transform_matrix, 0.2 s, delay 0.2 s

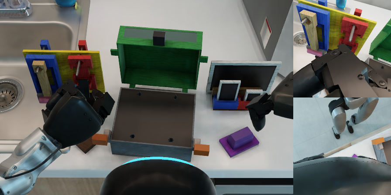R 260 -199 150, -25 20 -95, 39 92 10, 54, tips -43 49 123, -42 111 117, -61 44 48. L 347 154 114, 78 12 -62, 26 -95 14, 58, tips 42 51 124, 45 118 118, 60 45 48. Camera -114 -2 757, 59 3 -81, 4 -100 -2
right matrix: -0.889 0.387 -0.246 0.260 0.343 0.917 0.205 -0.199 0.305 0.098 -0.947 0.150; gripper: 0.054; thumb: -0.043 0.049 0.123; index: -0.042 0.111 0.117; middle: -0.061 0.044 0.048
left matrix: 0.573 0.265 0.776 0.347 0.276 -0.953 0.122 0.154 0.772 0.144 -0.619 0.114; gripper: 0.058; thumb: 0.042 0.051 0.124; index: 0.045 0.118 0.118; middle: 0.060 0.045 0.048

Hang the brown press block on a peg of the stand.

right matrix: -0.889 0.386 -0.244 0.260 0.342 0.917 0.205 -0.199 0.303 0.099 -0.948 0.150; gripper: 0.060
left matrix: 0.705 0.435 0.560 0.328 0.467 -0.879 0.095 0.157 0.534 0.194 -0.823 0.094; gripper: 0.065; index: 0.045 0.117 0.118
